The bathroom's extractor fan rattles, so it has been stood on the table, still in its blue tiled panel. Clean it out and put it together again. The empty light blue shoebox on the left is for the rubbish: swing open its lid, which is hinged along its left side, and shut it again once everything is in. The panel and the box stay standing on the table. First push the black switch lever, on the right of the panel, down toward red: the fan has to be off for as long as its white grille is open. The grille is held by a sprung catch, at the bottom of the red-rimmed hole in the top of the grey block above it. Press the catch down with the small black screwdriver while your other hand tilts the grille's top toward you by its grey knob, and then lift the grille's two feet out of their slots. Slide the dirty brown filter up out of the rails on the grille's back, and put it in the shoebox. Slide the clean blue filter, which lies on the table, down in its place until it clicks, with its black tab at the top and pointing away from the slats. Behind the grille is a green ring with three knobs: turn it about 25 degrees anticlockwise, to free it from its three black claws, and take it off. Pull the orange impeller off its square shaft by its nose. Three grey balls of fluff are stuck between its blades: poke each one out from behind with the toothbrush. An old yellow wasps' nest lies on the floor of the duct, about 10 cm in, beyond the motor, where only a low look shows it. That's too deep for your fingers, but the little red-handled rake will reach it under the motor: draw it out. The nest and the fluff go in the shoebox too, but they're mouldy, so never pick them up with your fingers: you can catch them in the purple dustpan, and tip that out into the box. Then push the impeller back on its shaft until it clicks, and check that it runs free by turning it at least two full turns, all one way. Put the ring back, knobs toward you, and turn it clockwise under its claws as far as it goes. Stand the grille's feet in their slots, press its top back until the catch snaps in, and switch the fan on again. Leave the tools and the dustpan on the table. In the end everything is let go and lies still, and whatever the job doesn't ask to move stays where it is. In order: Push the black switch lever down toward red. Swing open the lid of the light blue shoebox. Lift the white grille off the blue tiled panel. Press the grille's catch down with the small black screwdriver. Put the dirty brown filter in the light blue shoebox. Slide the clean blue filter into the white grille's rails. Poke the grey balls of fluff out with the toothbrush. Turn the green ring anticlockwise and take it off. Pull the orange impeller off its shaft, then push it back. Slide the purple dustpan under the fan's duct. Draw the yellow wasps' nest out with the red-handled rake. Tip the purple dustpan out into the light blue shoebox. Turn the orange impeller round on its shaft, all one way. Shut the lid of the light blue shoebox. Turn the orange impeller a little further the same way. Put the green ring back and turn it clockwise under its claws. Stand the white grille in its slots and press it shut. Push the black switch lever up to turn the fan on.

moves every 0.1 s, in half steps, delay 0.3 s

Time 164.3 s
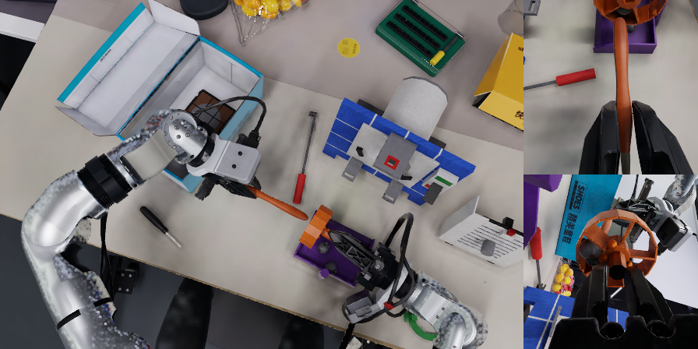C573 R526680281416501555477408467013e560678216 L499682297564571470457500410012e437645277

L512504491
L514502492
L514502492
L513502490
L513502490
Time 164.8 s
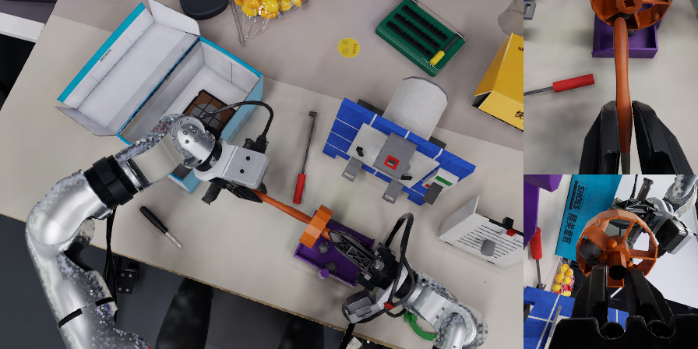C573 R526680281416501555477408467013e560678216 L501683296564571470457500410012e438645278

L516500487
L516500487
L516500485
L519500484
L516500487
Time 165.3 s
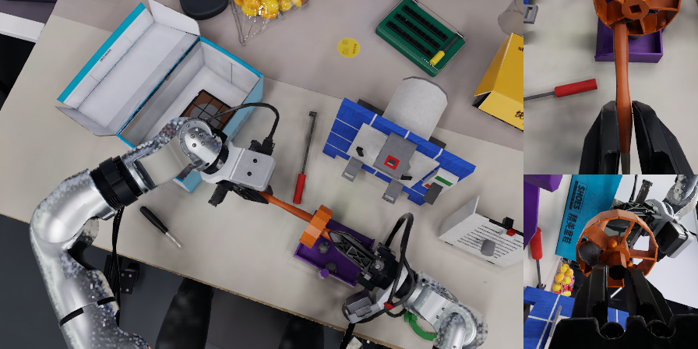C573 R526680281416501555477408467013e560678216 L504684296564572472459501409012e439645278

L509500495
L505500496
L502500495
L502500495
L497498499
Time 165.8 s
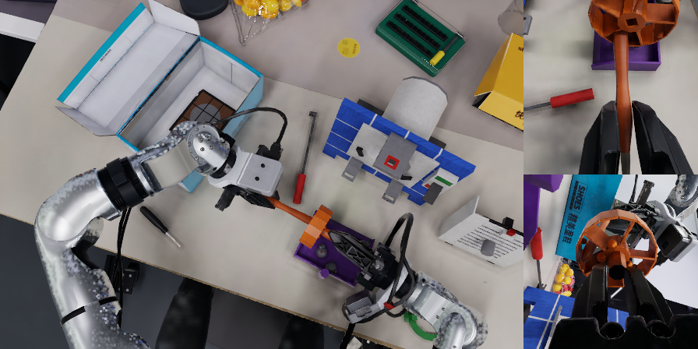C573 R526680281416501555477408467013e560678216 L506684294563571470457500410012e441646279

L490498502
L489498504
L487498505
L485500506
L487500505
